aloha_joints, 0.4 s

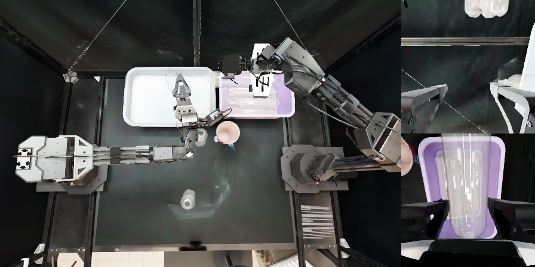R joints -39 1 -8 -9 90 -38, 284 -189 264, 16 1 -99, 99 -3 16, 50. L joints 4 22 2 93 89 -22, 261 46 293, 100 4 -1, -1 0 -100, 66. Camera -2 0 857, 18 -3 -98, 0 -100 3
[0.075, 0.376, 0.031, 1.625, 1.548, -0.393, 0.98, -0.681, 0.025, -0.148, -0.158, 1.571, -0.660, 0.74]

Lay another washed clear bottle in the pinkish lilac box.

[0.087, 0.283, 0.164, 1.634, 1.549, -0.422, 1.00, -0.866, -0.111, 0.315, -0.297, 1.091, -0.740, 0.37]
